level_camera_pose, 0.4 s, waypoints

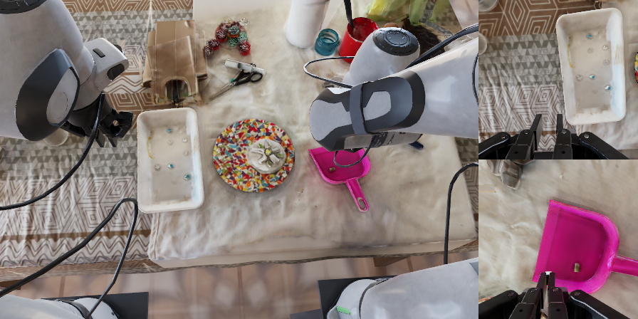R 239 784 399, -2 100 1, 48 2 -88, 6. L -244 657 334, -1 100 0, 100 1 1, 21. Camera 863, 2 91 41, 100 -2 0
R560696350498600501548502412006 L439664334499600500600501501021

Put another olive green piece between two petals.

R527696346500600499552500414000 L439664333499600500600501501021
